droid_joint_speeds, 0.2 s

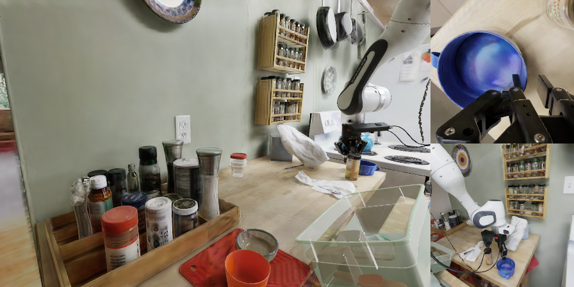R joints -22 3 -17 -150 -8 155 8, 336 -282 58, -3 -7 -100, 65 76 -7, 25. Camera 51 773 310, 74 -65 -19, -66 -75 1

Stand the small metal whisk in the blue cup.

[0.11, -0.11, 0.14, 0.10, -0.06, -0.21, 0.98, 0.71]
